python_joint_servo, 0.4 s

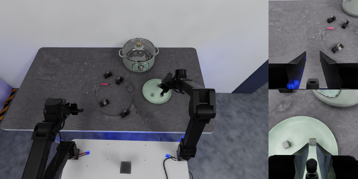R joints 0 112 66 -15 -33 -44, 436 -215 52, 42 55 -72, 79 -61 0, 16. L joints -1 35 39 -44 -1 -1, 226 302 187, 77 0 -64, 0 -100 0, 32. Camera -122 -44 926, 52 1 -86, 1 -100 -1
right.servo_j([-0.001, 1.948, 1.155, -0.261, -0.580, -0.761])
right.gripper.move(0.016)
left.servo_j([-0.025, 0.608, 0.675, -0.763, -0.010, -0.014])
left.gripper.move(0.032)

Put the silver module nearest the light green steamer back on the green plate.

right.servo_j([-0.040, 1.958, 1.123, -0.234, -0.616, -0.800])
right.gripper.move(0.002)
